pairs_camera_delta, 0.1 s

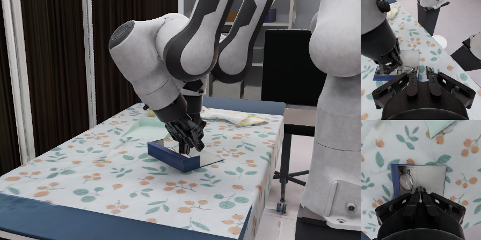R 11 79 1089, -7 97 24, 79 -9 61, 1. L 33 54 973, 46 68 57, 62 22 -76, 24. Camera 406, 0 -96 -28

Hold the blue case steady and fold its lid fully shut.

R: position x=+29 y=-23 z=+31 rotation rx=-6.9 ry=-2.6 rz=+6.9 grip=-1 | L: position x=-2 y=+26 z=+19 rotation rx=-0.4 ry=-0.3 rz=-0.1 grip=+1
